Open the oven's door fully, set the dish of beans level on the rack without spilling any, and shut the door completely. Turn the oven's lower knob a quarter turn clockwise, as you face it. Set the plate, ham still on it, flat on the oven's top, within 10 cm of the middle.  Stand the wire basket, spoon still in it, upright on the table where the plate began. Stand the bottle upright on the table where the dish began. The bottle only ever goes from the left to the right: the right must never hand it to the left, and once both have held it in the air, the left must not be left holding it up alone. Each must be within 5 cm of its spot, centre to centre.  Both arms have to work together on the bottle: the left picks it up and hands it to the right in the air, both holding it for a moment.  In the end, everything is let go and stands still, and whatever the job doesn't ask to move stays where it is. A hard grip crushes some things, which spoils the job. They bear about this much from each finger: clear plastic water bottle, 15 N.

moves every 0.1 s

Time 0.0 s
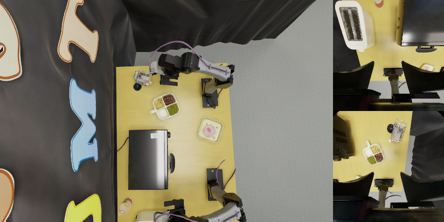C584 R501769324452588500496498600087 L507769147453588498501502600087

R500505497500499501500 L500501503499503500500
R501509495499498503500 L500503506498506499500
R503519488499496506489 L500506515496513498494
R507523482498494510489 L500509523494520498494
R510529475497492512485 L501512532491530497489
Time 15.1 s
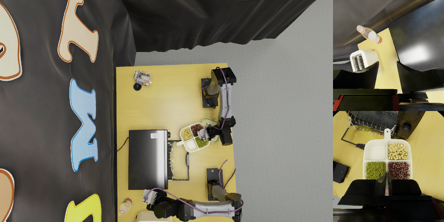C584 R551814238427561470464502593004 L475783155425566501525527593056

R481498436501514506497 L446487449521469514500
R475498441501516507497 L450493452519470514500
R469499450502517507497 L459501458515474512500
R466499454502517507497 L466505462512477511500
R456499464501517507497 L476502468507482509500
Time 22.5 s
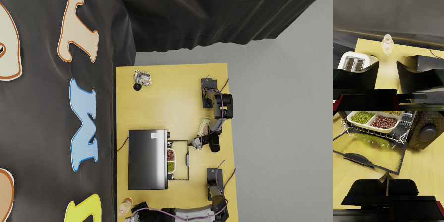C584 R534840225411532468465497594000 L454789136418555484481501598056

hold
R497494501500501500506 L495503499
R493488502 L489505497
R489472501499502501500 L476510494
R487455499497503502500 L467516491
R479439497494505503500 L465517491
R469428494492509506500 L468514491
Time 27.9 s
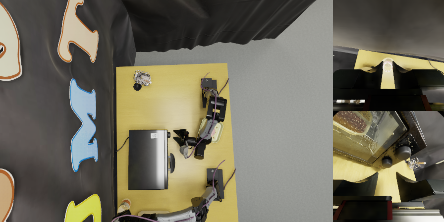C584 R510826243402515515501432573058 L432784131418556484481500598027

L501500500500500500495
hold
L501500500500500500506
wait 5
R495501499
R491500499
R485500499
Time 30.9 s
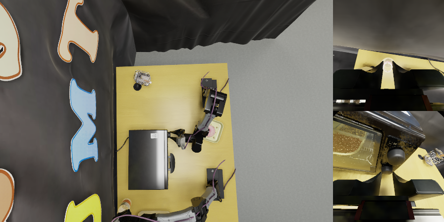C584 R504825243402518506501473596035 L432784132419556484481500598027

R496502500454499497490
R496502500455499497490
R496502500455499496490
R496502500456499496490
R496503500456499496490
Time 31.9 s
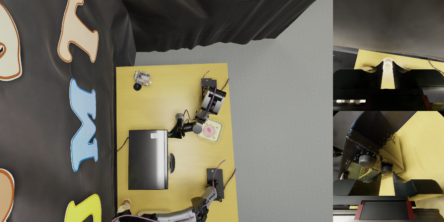C584 R504826244402513485499571570035 L432784132419556484481500598026

R496503499487500497490
R496502499492500497490
R496502499495500498520
R496502499496500498520
R497501498498500499514
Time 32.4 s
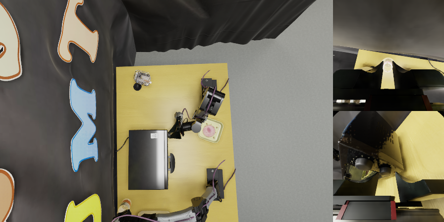C584 R503827245402514484501576565054 L432784132419556484481500598026

R499498497
R499498497
R499498498
R508498498
R517498499
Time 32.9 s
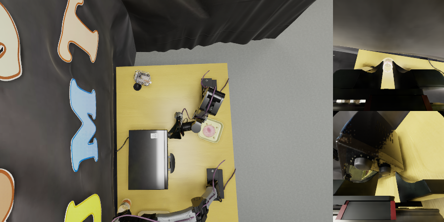C584 R503827244403515483501577564054 L432784132419556484481500598026

R524497501
R528495503
R519493507498503501500
R509491508497504502500
R503492509497504502500
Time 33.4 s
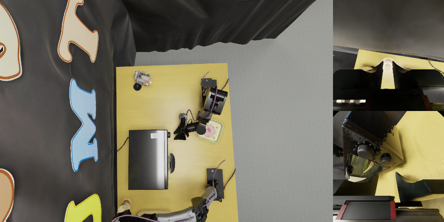C584 R510828243403516482501577564054 L432784132419556484481500598026

R503494507499503502500
R503494506
R503494505
R502494504
R501496503
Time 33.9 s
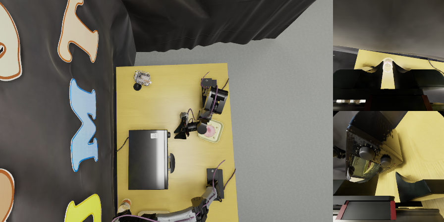C584 R511827244402514484501577563054 L432784132419556484481500598026

R500498502
hold
hold
hold
R502499499502497500500 L506500501
R504497498504494501500 L513500502
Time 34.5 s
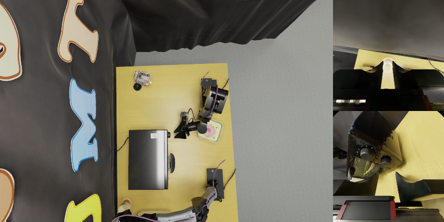C584 R511826245402514484501577563054 L433784132419556484481500598026

R510491494509486503505 L532498506
R516489491515479505505 L546494508
R523485487522471508508 L562490510
R528484483527465510506 L569489511
R531484481530461513509 L574493512
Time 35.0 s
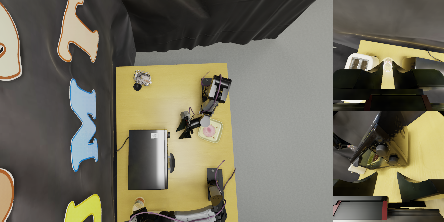C584 R517818244408511462477564574065 L457782135419556483480500598026

R533484480530458515506 L575496513
R534486480529457518509 L574499513
R535486480526457519506 L574501514
R535488481524457522509 L574503517501504498500
R536488481522457523506 L573503519501506498500
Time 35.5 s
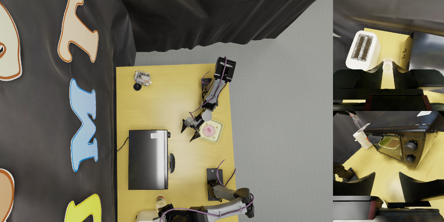C584 R529812239434515427432529567079 L491779140418554482479500598026

R533488482519459522508 L566503525501511499500
R530485482515462521505 L560503531500516499500
R523481482509470517500 L550504540500525498500
R518481485505477513500 L543505547500531498500
R511486489502485508500 L534505556501539499500
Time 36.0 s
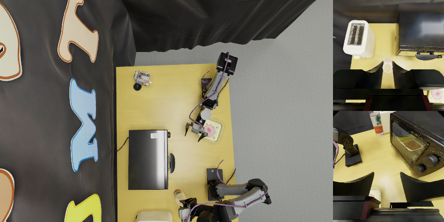C584 R538811236461521410409502541085 L518777153415553499500501600026

R505488491500491505500 L530505563501545499500
R502489492499495503500 L526504568501549499500
R500489493498496501500 L524501572501551500500
R500489493498497501500 L521498578501553501500
R499489493498497500500 L520496579501551501500
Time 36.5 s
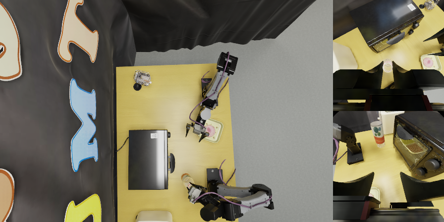C584 R539809235465519409407499536085 L529779178431554548557501582026

R499492495 L515496578501549500500
R500498497 L509497577501546499500
R501502499 L505498575501543498500
R500502500 L506496573501542499500
L506494562501537500500
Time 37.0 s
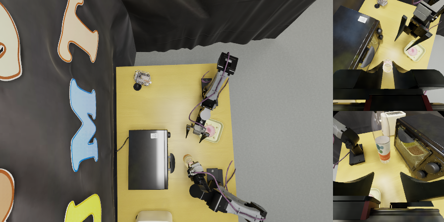C584 R539808234466519408406499534085 L531780208470555578594500535026

L507492554502533501500
L506492540502525501500
L506489530503519502500
L505490520503513502500
L504492514503509501500
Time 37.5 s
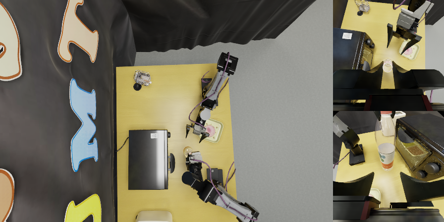C584 R539808234466519408406499534085 L532780219489555582599500513026

L503493511503507500500
L503493510502506500500
L503494510502505500500
L502494509502505500500
L502496507501504499500
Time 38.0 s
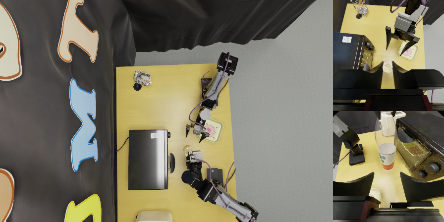C584 R539808234466519408406499534085 L532779221492554584600500510026

L502497504
L502499502
hold
hold
hold
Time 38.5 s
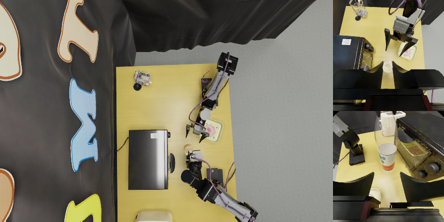C584 R539808234466519408406499534085 L532779222494554584600500507026

hold
hold
hold
R498498494
R496495488
R492493478
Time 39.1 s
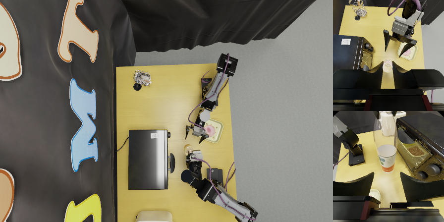C584 R538807231466520408406499534085 L532779222494554584600500507026

R491491471
R490493469
R491496470
R493498475
R494499480
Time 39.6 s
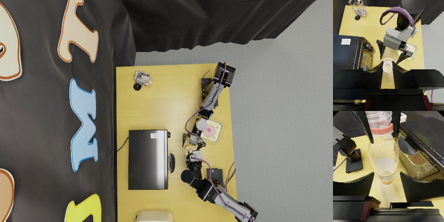C584 R533806220466520408406499534085 L532779222494554584600500507026

R497498488
R499498494
R500498498
R501499498
R501499498499501501495
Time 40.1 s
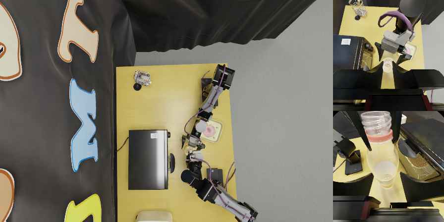C584 R532805218466519408406499535084 L532779222494554584600500507026

R501500499500501500495
R501500499500500500493
R501500500500500500493
R502500500500500500493
R502500500500500500493
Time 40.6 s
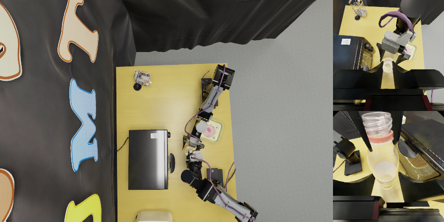C584 R532805217465519408406499535072 L532779222494554584600500507026

R501500500500500500493
R500500500500500500493
R500500500500500500493
R500500500500500500493
R499501501500500500493
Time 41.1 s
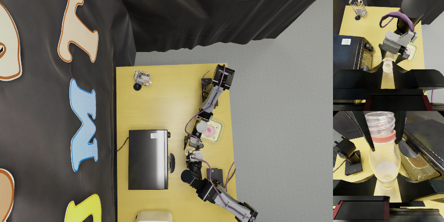C584 R533805217466519408406499535061 L532779222494554584600500507026

R499500501500500500493
R499500501500500500495
R499500500500500500495
R500501500500500500506
hold
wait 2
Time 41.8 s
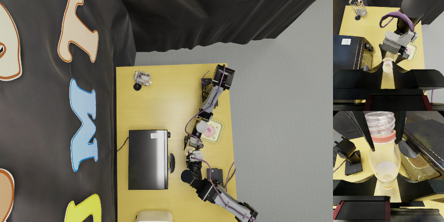C584 R533805217466519408406499535060 L532779222494554584600500507026

L500500500500500500532
L500500500500500500533
L500500500500500500520
hold
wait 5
L501498493
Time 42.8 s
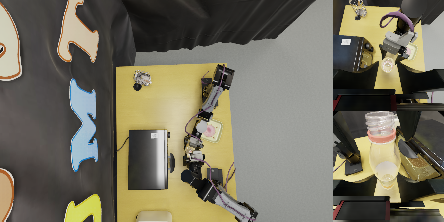C584 R533805217465519408406499535060 L533779221494554584600499507058

L501495487
L502487474
L501479463503501504500
R498501506500501500500 L504480468503503507500
R497500512500503500500 L506483479503505510500
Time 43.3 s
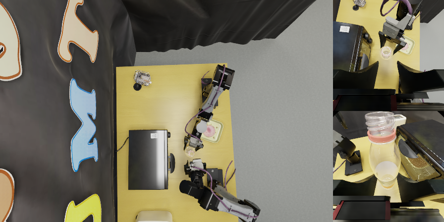C584 R533806217465519408406499535060 L535777209494558581599495510058

R494501527500507500500 L514497495498506511500
R489498541499512500500 L519507505494505511500
R481496558499518500500 L526520513489504510495
R477497569499522500500 L528533514485500507495
R473498576499524500500 L525540514481495505493
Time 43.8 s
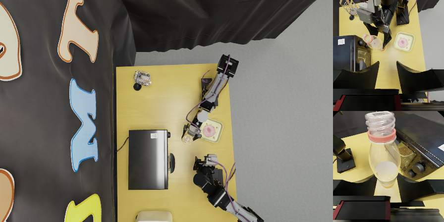C584 R528806237450520416414498551060 L547779215497563578599513494053

R472498577498525500500 L522541512480492506495
R466501573498526500500 L520542513480490508493
R463504569498526500500 L519542514480489510500
R456511564499526499500 L522546518478489513493
R453516559500524499500 L525549522476489515495
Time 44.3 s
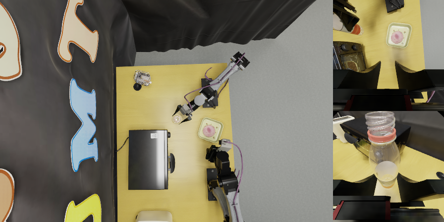C584 R510805268420516442441498581060 L564793225493580560596521483043

R452518551500521498500 L529553526475490518493
R453522545501519497500 L532551529476490520494
R463523535502515496500 L533542533480492520493
R471522529502512496500 L534536535483493519494
R482519519501507498500 L530532532486494517493
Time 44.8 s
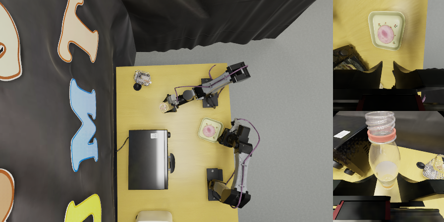C584 R492811286407518467466499594060 L584815237474594524590533470032

R488517513501504499500 L528530530488496515495
R496520507 L519531523493496511500
R500523505501500498500 L513534518496497509500
R502522502 L504530510499497506500
R503521501 L500525508502497504500
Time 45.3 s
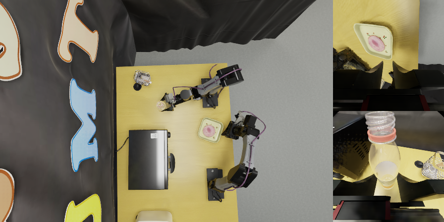C584 R488817288406517470470499595060 L593829245465593512586538466029

R504515501 L497513505502497503500
R505510501 L494509499500498504500
R504505501 L493508497499498504500
R503504501 L493507497499498504500
R503504501 L493507497499498504500
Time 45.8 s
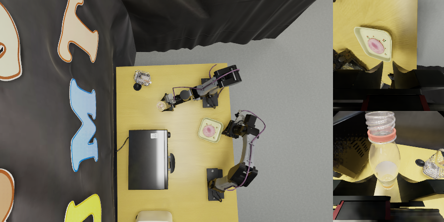C584 R488819288406518470470499595060 L593830246465593514587538467029

R503504501 L493507497500499504500
R503504500 L494506497500499503500
R502502500 L496504498
L498502499
hold
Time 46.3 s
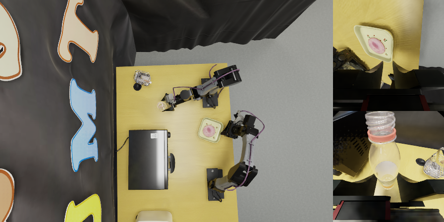C584 R489820289407519470469499595060 L592831245462591513586541468029

hold
hold
hold
hold
R500499500500501500527
R500499500500501500527
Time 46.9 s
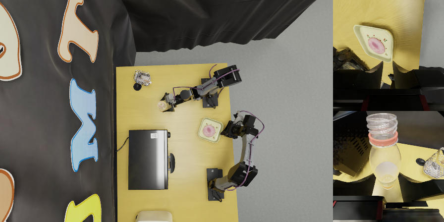C584 R489820289407519470469499595077 L591831245461591513586541468029

R500499500500501500517
hold
hold
hold
R504496503500501499500
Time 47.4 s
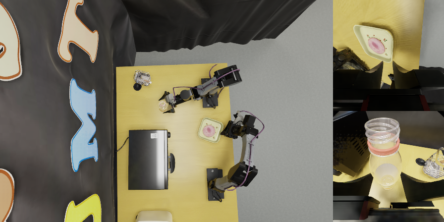C584 R490821289407520470469499595086 L591831245461591513586541468029

R508493504501500498500
R513484505501500498500
R515480505501500498500
R515472504500500499500
R513466504500500500500
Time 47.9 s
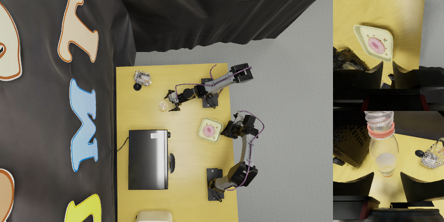C584 R499820292410532471469499595086 L591831245461591513586541468029

R513461504500500500500
R513459505500500499500
R511460507500501498500
R508461509500501497500
R498471517500503495486
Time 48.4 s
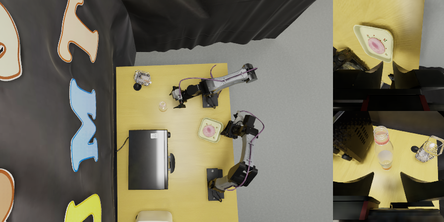C584 R506810297413542475472499596083 L591831245461591513586541468029

R490481523499505493486
R481493534499507487470
R476501543499508482478
R468499548498510479463
R463494548498510478475
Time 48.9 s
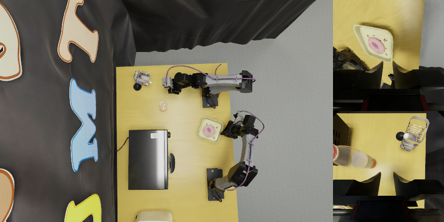C584 R499812317425566492493504600033 L591831245461591513586541468029

R458485542499511479486
R457479538500512481500
R457474533501512484500
R459474531502514484500
R460478530502515485500
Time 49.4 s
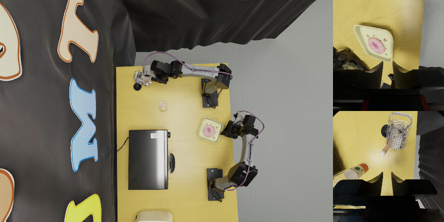C584 R485806330451587501509504600026 L591832245462591513586541468029

R458482530502515487500
R455491533502514489500
R453499534502513490500
R452511535501510493500
R452518534501508496500
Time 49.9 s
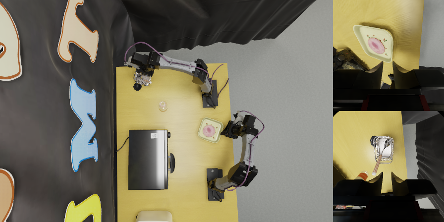C584 R468805342468594508523499597026 L591832245462591513586541468029

R463518527500505498500
R473515520500503500500
R485508511
R491503507
R493502505
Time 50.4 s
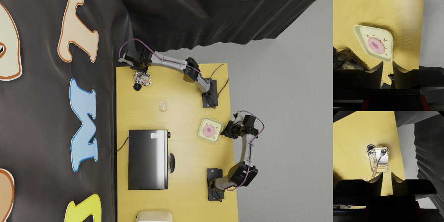C584 R461809347470595509526499597026 L591832245462591513586541468029

R493503504
R493503504
R493503504
R495503504
R497503502
R498501501
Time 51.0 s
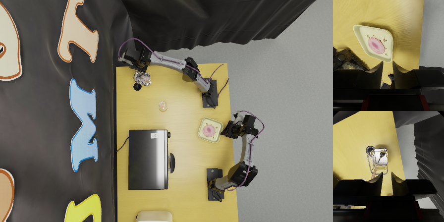C584 R460810348469595509526499596026 L591832245462591513586541468029

hold
hold
hold
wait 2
R500508499 L499505501
R501516499 L499511501500499500500
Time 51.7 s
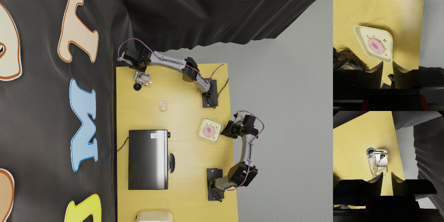C584 R458810349467594510526499596026 L592832245462591514586541469029

R506529497 L499517500
R512536495499499496500 L499521499
R512529495499499497500 L498523498497499501500
R511520495 L498522498497499501500
R508512496 L499519498
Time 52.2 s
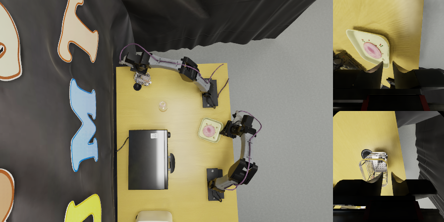C584 R458824349469595510526499596026 L592839246462591514586540468029

R508509496 L499517498
R507503496 L499512498
R508499496 L499508498
R507496496 L499505498
R507496496 L499504499
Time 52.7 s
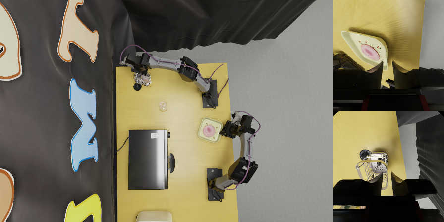C584 R459827349469595509526499597026 L592842245462591513586540468029

R507496496 L499504499
R505493497 L499502499
R502491498501499502474 L499501500500500500472
R501492498501499502474 L499500500501500500472
R500497499500499501489 L500500500500500500488
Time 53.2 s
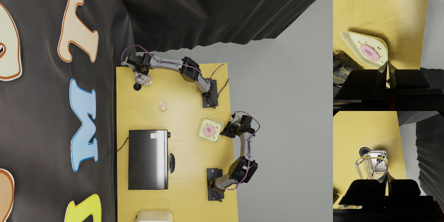C584 R460826348469595510526499597003 L591843245461591513585541468004

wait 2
R498499499
R498494499 L501496499
R499490500 L501491499
R498479500 L501481499
R496467500 L502470501
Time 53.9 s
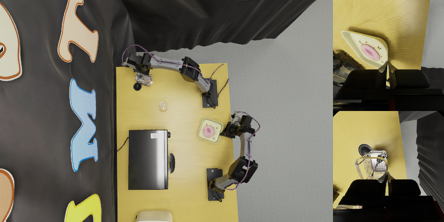C584 R462824348472596509525499597003 L591842244460591510585541467003

R492466502501500503497 L503467504503500498498
R491472502501500504497 L505467510506500497498
R494484502 L504471511507500498498
R496491501 L503474512507500499498
R496493501 L502476512508500499498
